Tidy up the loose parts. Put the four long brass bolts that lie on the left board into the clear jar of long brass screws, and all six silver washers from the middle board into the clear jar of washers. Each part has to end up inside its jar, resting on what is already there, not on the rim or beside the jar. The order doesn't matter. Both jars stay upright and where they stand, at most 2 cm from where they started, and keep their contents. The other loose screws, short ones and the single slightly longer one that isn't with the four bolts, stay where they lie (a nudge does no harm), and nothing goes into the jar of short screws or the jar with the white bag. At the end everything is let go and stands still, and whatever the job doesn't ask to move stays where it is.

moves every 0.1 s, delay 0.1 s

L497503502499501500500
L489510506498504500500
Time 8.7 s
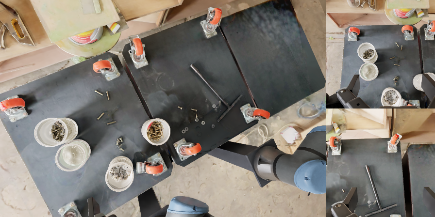C577 R634570289476587544590502544087 L481570212476588542588501547088

L478523513496508500500
L468537521494512501500
L462553529491516501500
L459568536489520501500
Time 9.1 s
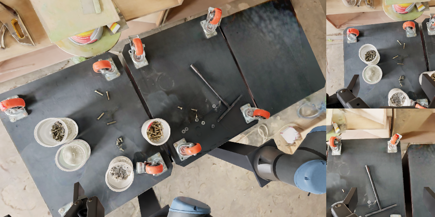C577 R634570289476587544590502544087 L473579217480590540593504537088

L461583541488523500500
L467596545487525501500
L477608546487526501500
L489618545487528501500
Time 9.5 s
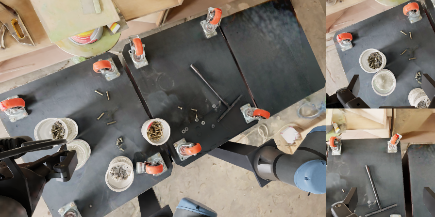C577 R634570289476587544590502544087 L459610232489595530599509508088

L501624541487529500500
L513625535487529500500
L523622527487528500500
L531615518488527501500
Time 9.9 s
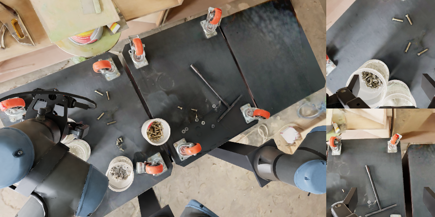C577 R634570289476587544590502544087 L460654246497599516595508471088

L534604510490525500500
L535591503491522500500
L531574499493518500500
L526555497494513500500
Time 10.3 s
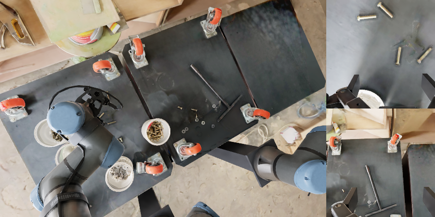C577 R634570289476587544590502544087 L472691250500600504582502443088

L516534497497508500500
L508515498498504500500
L502504499
hold
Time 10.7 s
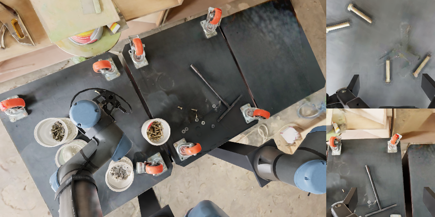C577 R634570289476587544590502544087 L477702249500600500576500435088

hold
hold
L499501501500500500460
L499502501500500500460
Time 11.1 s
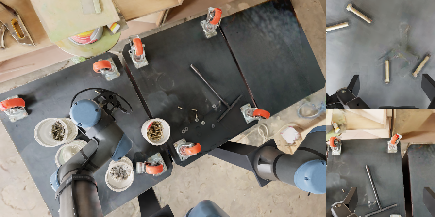C577 R634570289476587544590502544087 L477702249500600500576500435087

L500502502500500500460
L500502502500500500460
L500502502500500500470
L499502501500500500479
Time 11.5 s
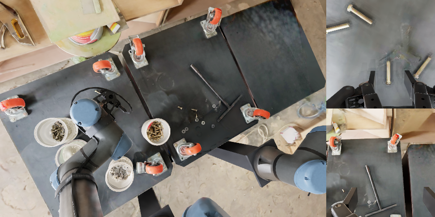C577 R634570289476587544590502544087 L477703249500600500576500435036

L500502501500500500494
L500502501
L500503500
L500503500
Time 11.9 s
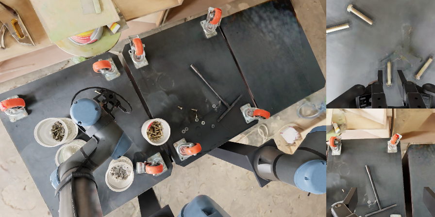C577 R634570289476587544590502544087 L477704250500600500576500435023

L500502500
L500502500
hold
L500502500
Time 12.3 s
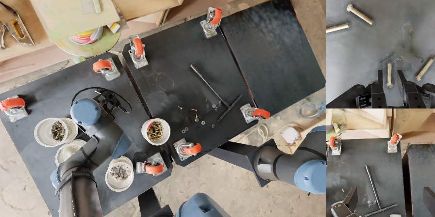C577 R634570289476587544590502544087 L477705250500600500576500435023

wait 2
L500501500
hold
L500502500
hold
L500502500
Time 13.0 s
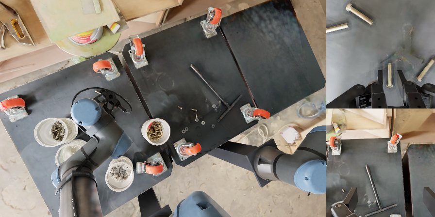C577 R634570289476587544590502544087 L477705250500600500576500435023

hold
L500502500
hold
hold
L500501500
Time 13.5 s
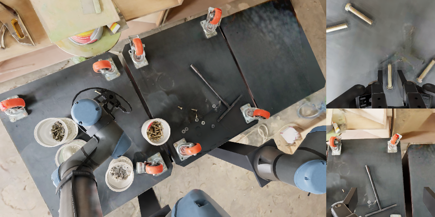C577 R634570289476587544590502544087 L477706250500600500576500435023

hold
L500502500
hold
L500502500
hold
L500502500
hold
L500502500
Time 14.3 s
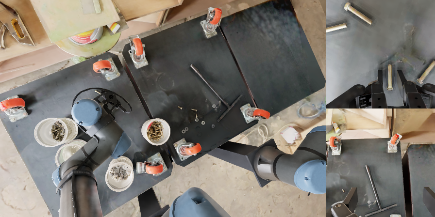C577 R634570289476587544590502544087 L477707250500600500576500435023

L500502500
L500500500
L500500500
hold
hold
